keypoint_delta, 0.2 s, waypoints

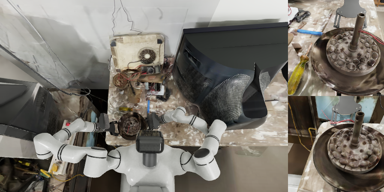R 1 1245 224, -58 81 -6, -10 0 99, 66. L -195 1242 201, 59 80 10, 15 1 -99, 66. Camera 1293, -1 94 34, 100 1 0

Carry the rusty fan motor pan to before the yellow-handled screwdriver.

R451490502491486491480486489 L492500488515488507504493505
